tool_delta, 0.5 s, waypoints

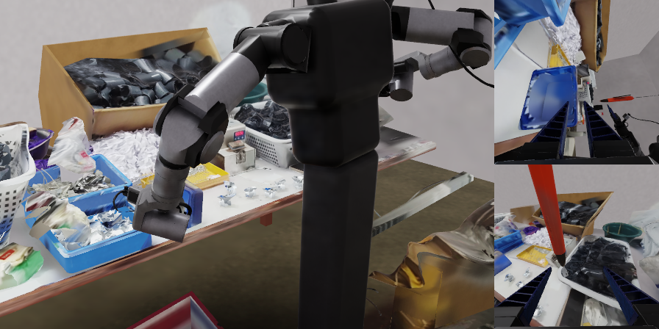R 225 552 1917, -86 24 45, 46 1 89, 103. L -191 698 1513, -2 14 99, 21 -97 14, 31. Camera 816, 0 38 92, 100 0 0

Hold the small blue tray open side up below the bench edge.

L488503528500501500469
